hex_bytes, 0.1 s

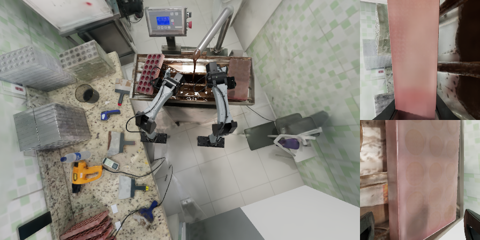R 269 795 309, 68 71 19, 73 -68 -8, 83. L -207 812 342, -78 42 46, 43 90 -9, 24. Camera 1075, -4 99 12, 100 4 0

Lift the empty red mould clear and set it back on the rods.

8018067FE80080080028F7FC8017FE800800800FFF
